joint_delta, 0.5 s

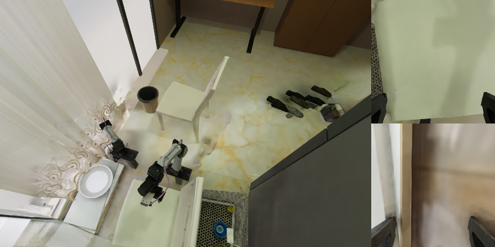R joints -124 182 63 14 -37 -41, -7 -441 24, 62 -16 -77, -79 -8 -61, 68. L joints -16 76 91 -79 -7 -13, 279 195 641, 46 0 -89, -1 -100 -1, 90. Camera 376 445 1812, -49 -17 -85, -32 95 0

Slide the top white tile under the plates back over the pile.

R493495498496502495510
